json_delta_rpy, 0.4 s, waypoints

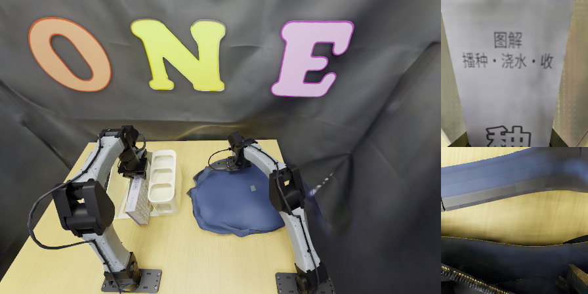R 490 -82 39, 28 7 -96, 26 -97 1, 72. L 343 346 154, 1 0 -100, 11 -99 0, 36. Camera -79 -8 816, 67 1 -74, 2 -100 0

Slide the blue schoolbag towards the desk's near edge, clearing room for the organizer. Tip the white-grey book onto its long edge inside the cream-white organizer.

{"right": {"rotation": {"roll": 0.0, "pitch": -0.1, "yaw": 0.1}, "grip": 0.73}, "left": {"position": {"x": 7.7, "y": 0.0, "z": -3.7}, "rotation": {"roll": 0.2, "pitch": -0.5, "yaw": -0.8}, "grip": 0.31}}
